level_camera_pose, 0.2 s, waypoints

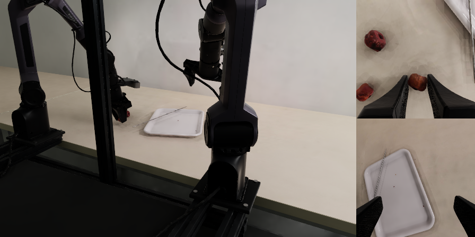R 93 227 900, 1 83 56, 85 29 -44, 100. L -202 351 962, 16 98 15, 69 0 -73, 26. Camera 380, 0 35 94, 100 0 0
R523557475501583556585529456100 L449588491516598515569500427026

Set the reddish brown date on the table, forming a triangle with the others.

R523557475502584555586527456100 L448590490515598514569500427025
